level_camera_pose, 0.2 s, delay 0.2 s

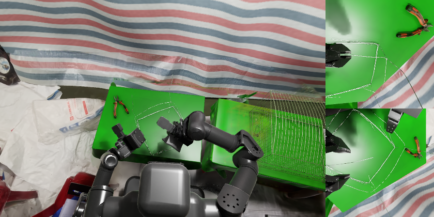R 59 1135 416, -20 83 53, 56 -35 76, 44. L -138 1259 427, 30 68 67, 78 -58 24, 4. Camera 1340, 1 90 43, 100 -1 0
R515784354480583553556465576044 L465815357530568567578442524004

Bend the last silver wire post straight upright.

R515785352485584552552462577044 L465815357530568567578442524000
